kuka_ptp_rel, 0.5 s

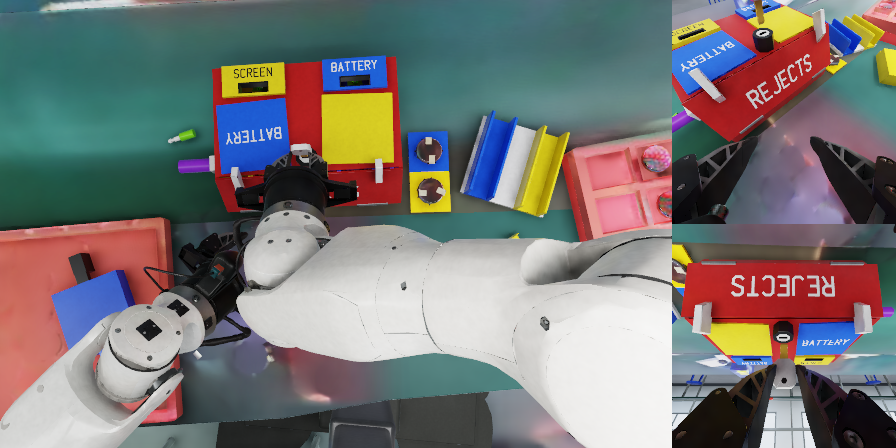R joints 25 -96 -41 -100 -14 24 52, 460 83 186, 68 4 -74, -5 100 0, 25. L joints 107 -26 -74 -131 -52 45 6, 327 158 91, 47 -40 -79, -64 -77 0, 67. Camera 301 -1 868, 9 5 -99, 0 -100 -5

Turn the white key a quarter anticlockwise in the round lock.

R: PTP_REL {A1 -0.72, A2 -0.36, A3 -0.45, A4 0.36, A5 -0.27, A6 0.48, A7 -0.22}
R: GRIP(11.4)
L: GRIP(67.9)
